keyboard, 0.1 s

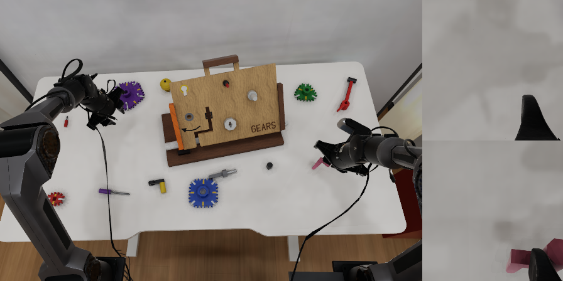R 294 794 287, -2 97 23, 83 14 -54, 16. L -347 778 448, 4 98 18, 60 -17 78, 37. Camera 873, -5 91 41, 100 6 0

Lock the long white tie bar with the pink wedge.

R> a1 r7 w11 i3 q2 l1 x16 L> a13 w4 e3 j2
